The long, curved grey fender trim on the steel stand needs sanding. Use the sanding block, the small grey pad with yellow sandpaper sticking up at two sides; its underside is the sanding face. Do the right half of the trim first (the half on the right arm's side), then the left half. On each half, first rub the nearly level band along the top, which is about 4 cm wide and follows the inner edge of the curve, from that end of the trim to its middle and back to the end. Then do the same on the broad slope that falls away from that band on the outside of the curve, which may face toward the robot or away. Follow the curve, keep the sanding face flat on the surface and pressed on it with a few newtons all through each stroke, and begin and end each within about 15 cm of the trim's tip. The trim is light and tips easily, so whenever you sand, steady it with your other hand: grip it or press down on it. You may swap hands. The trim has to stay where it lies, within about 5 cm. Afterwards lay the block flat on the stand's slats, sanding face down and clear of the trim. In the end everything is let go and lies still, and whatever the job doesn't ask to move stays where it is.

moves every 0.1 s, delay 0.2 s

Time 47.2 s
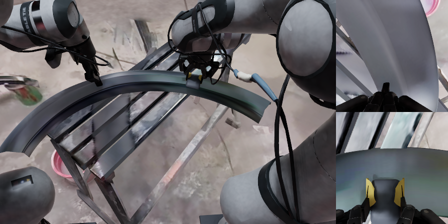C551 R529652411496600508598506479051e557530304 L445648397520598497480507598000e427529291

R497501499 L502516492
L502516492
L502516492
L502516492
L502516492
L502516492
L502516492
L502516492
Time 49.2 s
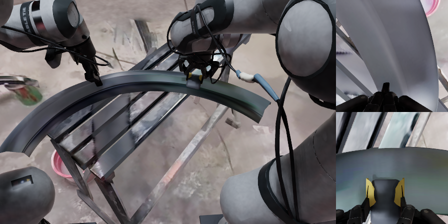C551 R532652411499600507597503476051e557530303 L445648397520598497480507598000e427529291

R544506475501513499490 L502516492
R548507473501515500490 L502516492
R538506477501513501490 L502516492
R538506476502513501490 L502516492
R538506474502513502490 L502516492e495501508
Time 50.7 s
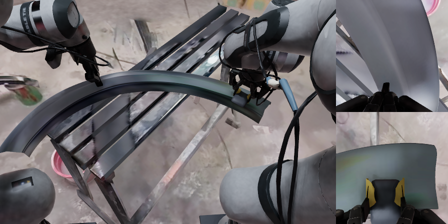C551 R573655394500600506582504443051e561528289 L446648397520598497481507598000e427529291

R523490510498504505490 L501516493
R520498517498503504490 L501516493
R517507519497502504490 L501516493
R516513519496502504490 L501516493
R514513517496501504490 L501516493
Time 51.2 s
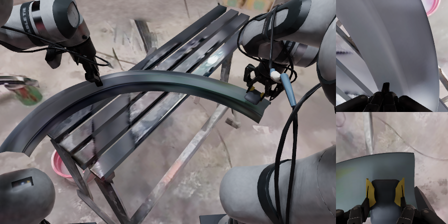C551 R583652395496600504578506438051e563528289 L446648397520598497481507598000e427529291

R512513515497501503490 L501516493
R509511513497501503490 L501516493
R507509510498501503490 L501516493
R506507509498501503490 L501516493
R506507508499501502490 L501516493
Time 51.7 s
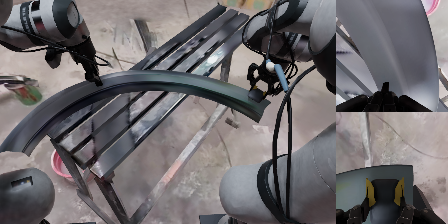C551 R588656400494600500578505437051e565529300 L446648397520598497481507598000e427529291

R505506507499502502490 L501516493
R505507506499502502490 L501516493
R503505505 L501516493
R502503503 L501516493
R500502502 L501516493
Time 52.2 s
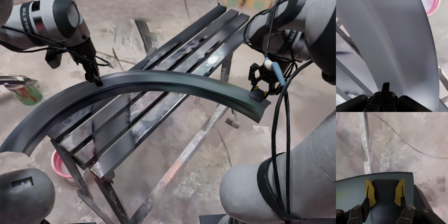C551 R591658402493600498577504437051e567530304 L446648397520598497481507598000e427529291

L501516493
L501516493
L501516493
L501516493
L501516493
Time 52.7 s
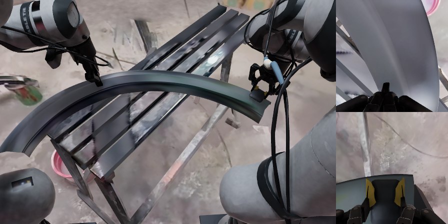C551 R591659403493600498577504436051e567530306 L446648397520598497481507598000e427529291

L501516493
L501516493
L501516493
L501516493
L501516493
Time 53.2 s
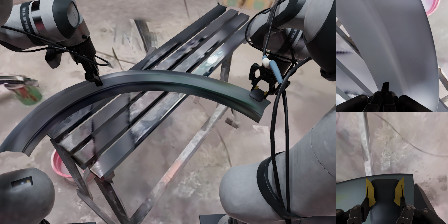C551 R591659403492600498576505436051e567530306 L446648397520598497481507598000e427529291

L501516493
L501516493
R489505508499497502490 L501516493
R478511516499494504490 L501516493
R473514519499493504490 L501516493
R467511523498492503490 L501516493
R463506524496492502490 L501516493
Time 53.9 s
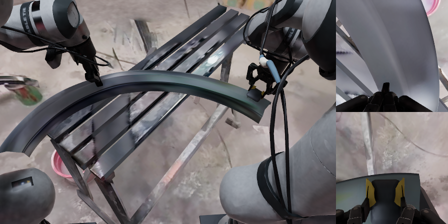C551 R588660404489599497578507438051e567531308 L446648397520598497481507598000e427529291

R453505526495491503490 L501516494
R460505520496492502490 L501516494
R460505520496493501490 L501516494
R460506519495492500490 L501516494
R455505520494492499490 L502516494
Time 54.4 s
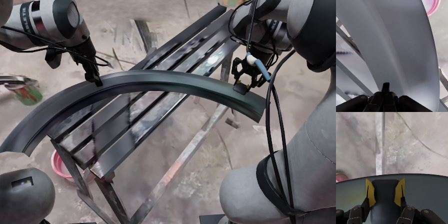C551 R575660412487599493584507446051e565533315 L446648397520598497480507598000e427529291

R463505516495494499490 L502516494e496501509
R462505516496494499490 L502516494
R462505515496493499490 L502516494
R457504516495492499490 L502516494e495501509
R463505513496494499490 L502516494e495501509
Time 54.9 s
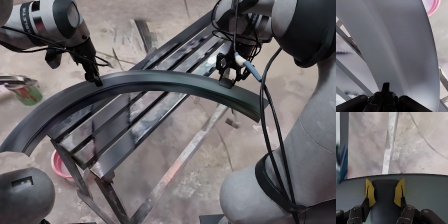C551 R562660418488598488590506456051e563536322 L446648397520598497480507598000e427529291

R461505513496494499490 L502516494e496502509
R460504513496494499490 L502516495e498502509
R455503513496493500490 L502516495
R463504511497495500490 L502516495
R461504510497495500490 L502516495
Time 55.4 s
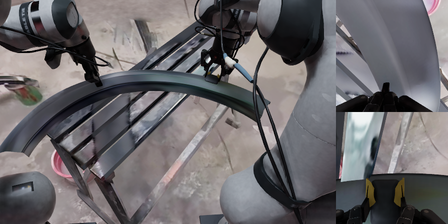C551 R548659423489598483594505466051e560538327 L446648397520598497481507598000e426529291

R500500500500500500490 L502516495
R500500500500500500490 L502516495
R505500498 L502516495
R503500498 L502516495
R502500498 L502516495
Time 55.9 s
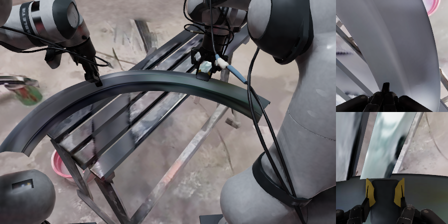C551 R541659425489598481596505471051e558540331 L446648397520598497481507598000e427529291

R502500498 L502516495e496502510
R502500498 L502516495e496502510
R501500498 L502516495e496502510
R501500498 L502516495e498502510
R501500498 L502517495e499502509
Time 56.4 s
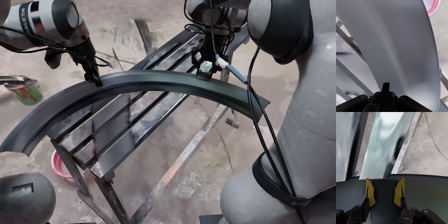C551 R541659425489598481596505471051e558540331 L446648397520598497481507598000e426529291

R500500498 L502516495
R500500498 L502516495
R499500498 L502516495497500500500
R499499499 L502516495497500499500
L502516495497500499500
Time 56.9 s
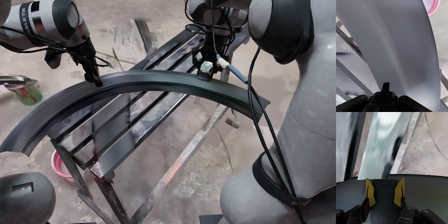C551 R542659425489598481595505471051e558540331 L446648397520598497481507598000e426529291

R490501498500500502490 L502516495497500499500
R482503497499501503490 L502516495497500499500
R468504501499498504490 L502516495497500499500
R457504505498495504490 L502516495497500499500
R456505507498494503490 L502516495497500499500
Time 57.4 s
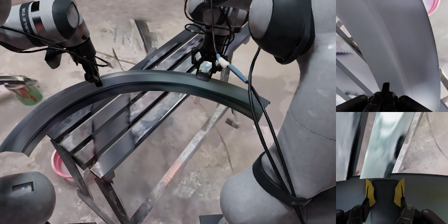C551 R540659425488597481595506471051e558540331 L446648397520598497481507598000e427529291

R451505510497492502490 L502516495497500499500
R500500500500500500490 L502516495497500499500
R500500500 L502516495497500499500
R509501499 L502516495497500499500
R508501499 L502516495497500499500
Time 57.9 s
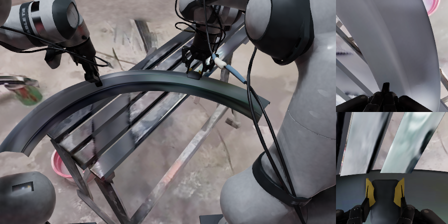C551 R531658425486597481597509476051e557541331 L446648397520598497481507598000e427529291

R506501499 L502516495497500499500
R504500499 L502516495497500499500
R504500499 L502516495497500499500
R504500499 L502516495497500499500
R504500500 L502516495497500499500
R502500500 L502516495497500499500
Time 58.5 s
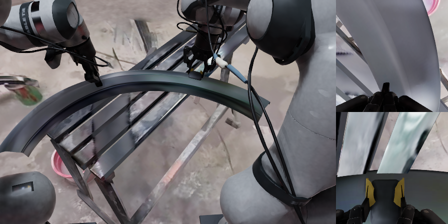C551 R533658425486597481596509475051e557540331 L446648397520598497481507598000e427529291

L502516495497500499500
L502516495497500499500
R498500501 L502516495497500499500
R498500501 L502516495497500499500
L502516495497500499500
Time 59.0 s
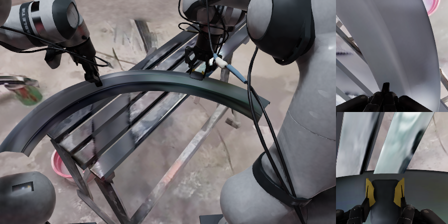C551 R534658425486597481596508474051e557540330 L446648397520598497481507598000e427529291

L502516495497500499500
L502516495497500499500
L502516495497500499500
R495505507498499498490 L502516495497500499500
R490510514495497495490 L502516495497500499500
R476508516495495496490 L502516495497500499500
R464507517495492497490 L502516495497500499500
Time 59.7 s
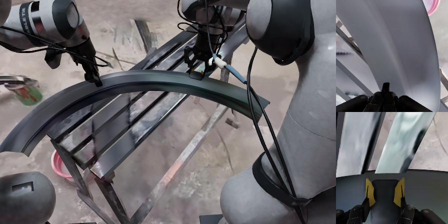C551 R533658425487597481596508474051e557541331 L446648397520598497481507598000e427529291

R456504516495490499490 L502516495497500499500
R462504513495492499490 L502516495497500499500
R461503511495491499490 L502516495497500499500
R460504510495491500490 L502516495497500499500
R457503510495490500490 L502516495497500499500
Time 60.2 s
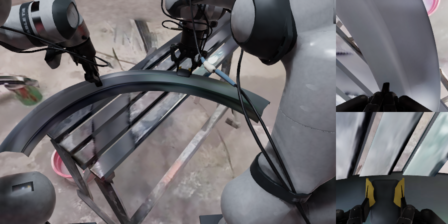C551 R520658428490597478598506482051e552545336 L445648397520598497481507598000e427529291

R464503509496491499490 L502516495497500499500
R463503508496490499490 L502516495497500499500
R462503507496490499490 L502516495497500499500
R457503506495489499490 L502516495497500499500
R464503506496491499490 L502516495497500499500
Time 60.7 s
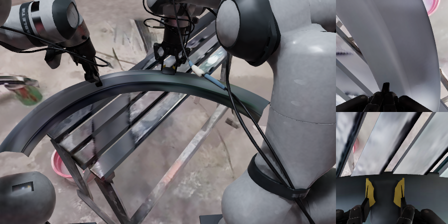C551 R505657429491596474599507492051e548549341 L445648397520598497481507598000e427529291

R463504506496490498490 L502516495497500499500
R463504505496490498490 L502516495497500499500
R459503504496489498490 L502516495497500499500
R465504504497491498490 L502516495497500499500
R465503503498491498490 L502516495497500499500
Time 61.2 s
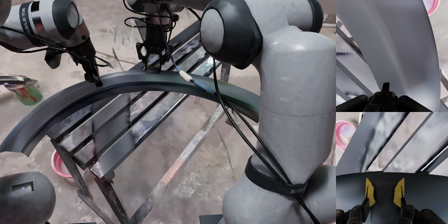C551 R489657428494596471600508503051e542555344 L445648397520598497481507598000e427529291

R464503502498490497490 L502516495497500499500
R460503500498489496490 L502516495497500499500
R466504500498490497490 L502516495497500499500
R489503502499494494490 L502516495497500499500
R514502503500497492490 L502516495497500499500
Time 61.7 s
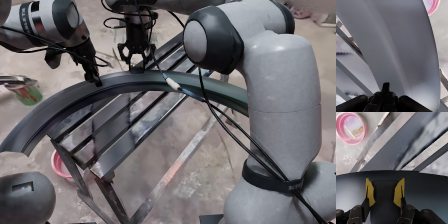C551 R473656426498595470599507516051e535561347 L445648397520598497481507598000e427529291

R537502503499502493490 L502516495497500499500
R551503502499506495490 L502516495497500499500
R561503499499509497490 L502516495497500499500
R555503496499507498490 L502516495497500499500
R554503495500508498490 L502516495497500499500
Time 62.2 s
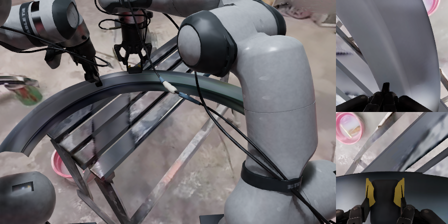C551 R475656427502596471599503516051e533562347 L445648397520598497481507598000e427529291

R551503494500509499490 L502516495497500499500
R552504495500510500490 L502516495497500499500
R542504494500508500490 L502516495497500499500
R544504494500509500490 L502516495497500499500
R546504492501509500490 L502516495497500499500
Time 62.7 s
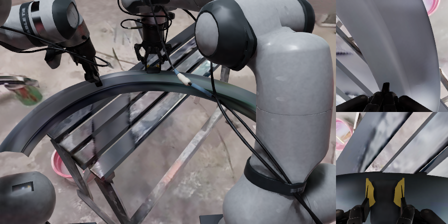C551 R492657429500596472600501505051e541555345 L446648397520598497481507598000e427529291

R550503492501510500490 L502516495497500499500
R542503491500507499490 L502516495497500499500
R544503490500508499490 L502516495497500499500
R544504489501508499490 L502516495497500499500
R548504489501509499490 L502516495497500499500
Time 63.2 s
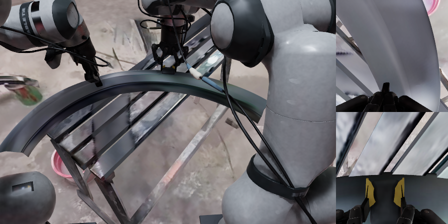C551 R507658429498596474600501494052e547550341 L446648397520598497481507598000e427529291

R540503489501507500490 L502516495497500499500
R542503488501508500490 L502516495497500499500
R543503487501508499490 L502516495497500499500
R547503486501509499490 L502516495497500499500
R539502487501507499490 L502516495497500499500
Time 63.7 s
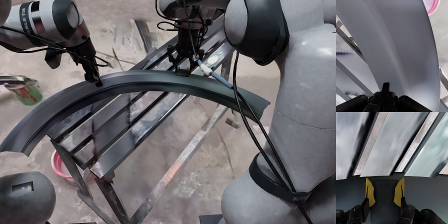C551 R522659428496597476599500484052e551545337 L446648397520598497481507598000e427529291

R540502486501508499490 L502516495497500499500
R541502485502508499490 L502516495497500499500
R545503484502509499490 L502516495497500499500
R537502485501507499490 L502516495497500499500
R539502483501508499490 L502516495497500499500
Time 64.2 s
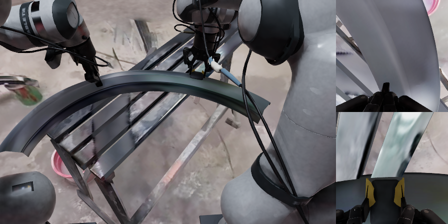C551 R536659425495598479596500473052e555542332 L446648397520598497481507598000e427529291

R540502482502508499490 L502516495497500499500
R544502481503509499490 L502516495497500499500
R536502483502507499490 L502516495497500499500
R537502481502508499490 L502516495497500499500
R538502480502508499490 L502516495497500499500
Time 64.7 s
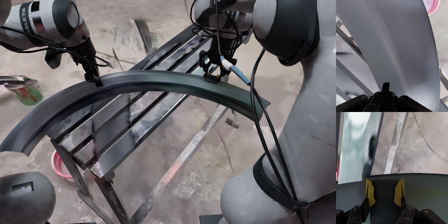C551 R551660421494598483593499463052e559538327 L446648397520598497481507598000e427529291

R543502479503509499490 L502516495497500499500
R535501481502507499490 L501516495497500499500
R537501479503508499490 L501516495497500499500
R538501478503508499490 L501516494497500499500e496502510
R542502476504509498490 L501516495497500499500e496502510
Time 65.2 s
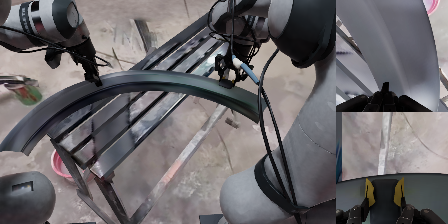C551 R565660416493599487588500452052e562535321 L446648397520598497481507598000e427529291

R534501480503507498490 L501516495497500499500
R532502479503506498490 L501516495497500499500
R530503480503505498490 L501516495497500499500
R532495481504505499490 L501516495497500500500
R534487481504505501490 L501516495497500500500
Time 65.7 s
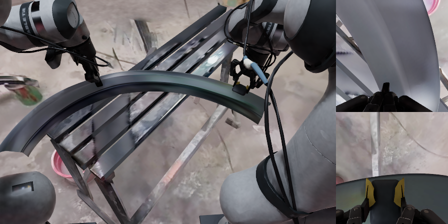C551 R577661410492599492582502443052e565533314 L446648397520598497481507598000e427529291

R533475487503504501490 L501516495497500500500
R529465495503502501490 L501516495497500500500
R518470499 L501516495497500500500
R509479499 L501516495
R505489499499496500490 L501516495
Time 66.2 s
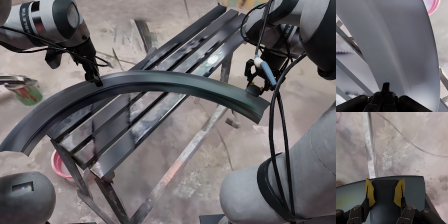C551 R588656406491600498577505436052e566531307 L446648397520598497481507598000e427529291

R504495499498496500490 L501516495
R504498500498497500490 L501516495
R504499501 L501516495497500500500
R504499503 L501516495497500500500
R502501503 L501516495
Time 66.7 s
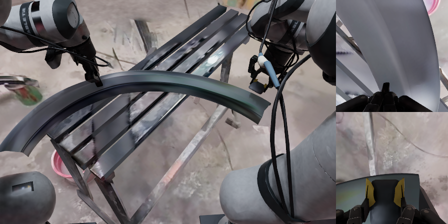C551 R589652405490600498578506437052e567530304 L446648397520598497481507598000e427529291

R501502503 L501516495
R501503502 L501516495
R501503501 L501516495497500500500
L501516495497500500500
L501516495497500500500
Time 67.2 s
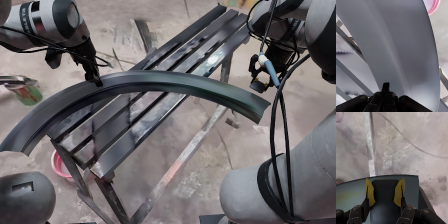C551 R589652406491600497578505438052e567530305 L446648397520598497481507598000e427529291

L501516495497500500500
L501516495497500500500
L501516495
R495486498501499499490 L501516495497500500500
R489473497502498499490 L501516495497500500500
R469464492503495499490 L501516495
R449458486504493499490 L501516495497500500500
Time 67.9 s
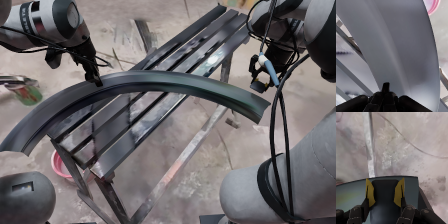C551 R590651406491600497579505439052e566530305 L446648397520598497481507598000e427529291

R430464479505491498490 L501516495497500500500
R419473473506490497490 L501516495
R414484468506488497490 L501516495
R415492466507487497490 L501516495
R418496467508486497490 L501516495497500500500
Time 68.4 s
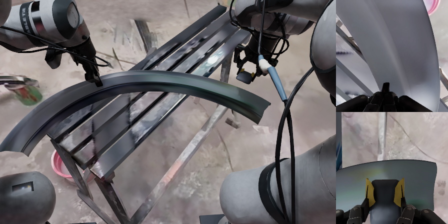C551 R570639404494600500586506449052e563528293 L446648397520598497481507598000e427529291

R420498470509486496490 L501516495
R421499472510486496490 L501516495497500500500
R421499474510486497490 L501516495497500500500
R421498475510485497490 L501516495497500500500
R422498476510485497490 L501516495
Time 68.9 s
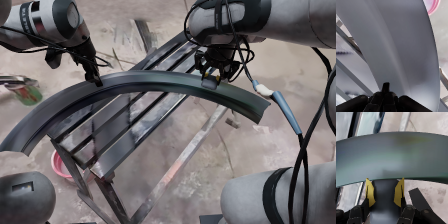C551 R538637394498600506595504469052e560528281 L446648397520598497481507598000e427529291

R422499477509486498490 L501516495497500500500
R422500478509486498490 L501516495497500500500
R423507479509487498490 L501516495497500500500
R423512481508488498490 L501516495497500500500
R430531484507489499490 L501516495497500500500
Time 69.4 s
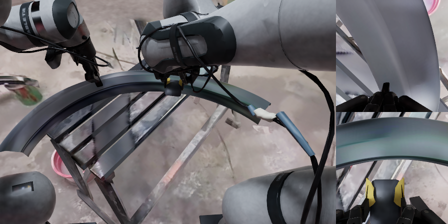C551 R507636385500599515599501490052e558529276 L446648397520598497481507598000e427529291

R436546488505490500490 L501516495497500500500
R457558495503494501490 L501516495497500500500
R475564499501497501490 L501516495
R489556501 L501516495497500500500
R496545503 L501516495
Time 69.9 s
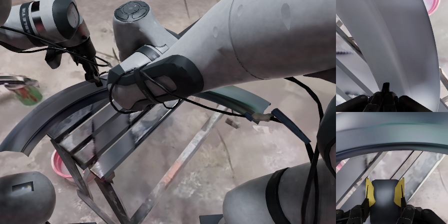C551 R484648379501597523600498505052e553529283 L446648397520598497481507598000e427529291

R497530502500502503490 L501516495497500500500
R497520501501502503490 L501516495497500500500
R497515500502502503490 L501516495497500500500
R497513499502502502490 L501516495497500500500
R498510498501502502490 L501516495497500500500
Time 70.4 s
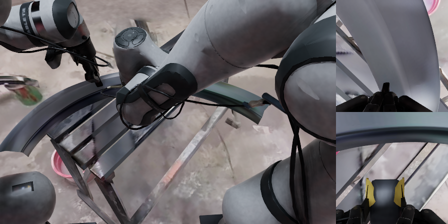C551 R483662380501598522600498506052e549529296 L446648397520598497481507598000e427529291

R498507498 L501516495497500500500
R499503499501501503529 L501516495497500500500
R498500499502501503529 L501516495497500500500
R499496499502501502538 L501516495497500500500
R500494498501501502531 L501516495497500500500
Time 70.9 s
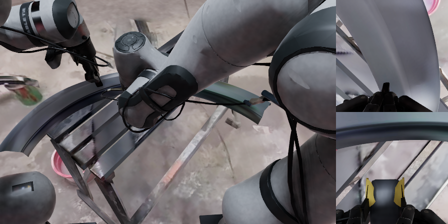C551 R483664380501598522600498505055e548530298 L446648397520598497481507598000e427529291

R500484498501501502522 L501516495497500500500
R501474497501501502513 L501516495497500500500
R501477496 L501516495497500500500
R502483494 L501516495497500500500
R503492492 L501516495497500500500
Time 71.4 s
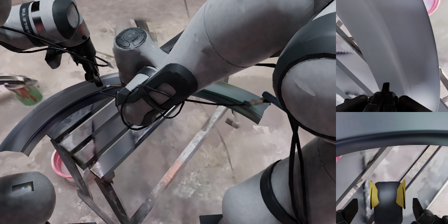C551 R482660381499597523600500504089e549529296 L446648397520598497481507598000e427529291

R503498492 L501516495497500500500
R503501492 L501516495497500500500
R503501493 L501516495
R503501495 L501516495497500500500
R503500497 L501516495497500500500
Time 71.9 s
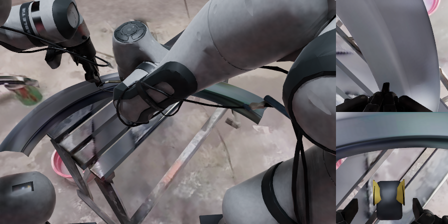C551 R482657380499597523600500505089e550529292 L446648397520598497481507598000e427529291

R503499499 L501516495497500500500
L501516495497500500500
L501516495497500500500
L501516495497500500500
L501516495497500500500
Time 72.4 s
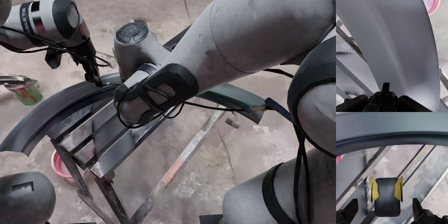C551 R483657379499597523600500505089e550529291 L446648397520598497481507598000e427529291

L501516495497500500500
L501516495497500500500
L501516495497500500500
L501516495497500500500
L501516495497500500500
L501516495497500500500
R499486501498504501500 L501516495497500500500
R500471502496508502500 L501516495497500500500
R504458507493518505460 L501516495497500500500
R508449512490525507460 L501516495497500500500
R513453518488530508460 L501516495497500500500
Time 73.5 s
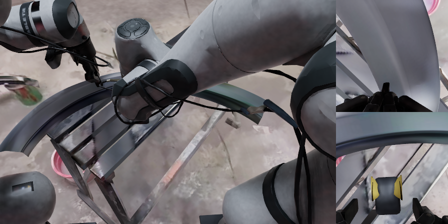C551 R483654379498598520600502499088e551529290 L446648397520598497481507598000e427529291

R516461522487533509460 L501516495497500500500
R519473525486536509460 L501516495497500500500
R521483527485537509460 L501516495497500500500
R521490529484537509460 L501504495497500500500
R519495530483537509462 L501493495497500500500
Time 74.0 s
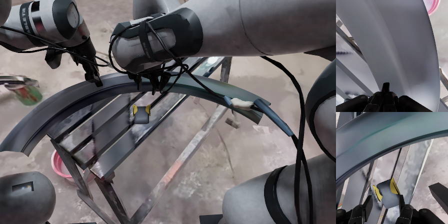C551 R489639385492599508592511463043e554528287 L446648397520598497481507598000e427529291

R518499532483538509472 L508480491498509500540
R518502533483538509481 L514468488499517500540
R519503534482538509491 L523465485501528501540
R519504534482537509500 L528464485503535502540
R521506536482537509500 L529469484504539502540
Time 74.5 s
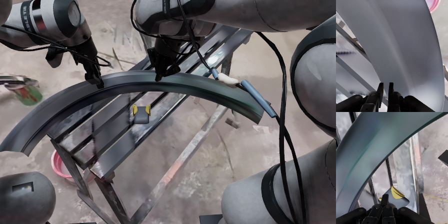C551 R497636395479598496566511425000e555529294 L448646395520598495489508599019e427529290

R522508537482537509500 L528474483504541502540
R522517537482536509500 L526479483504541502540
R522524536483535508500 L524481484503541502536
R514529527487525505500 L523483485503541502526
R507530518491515503500 L523483486503541502516
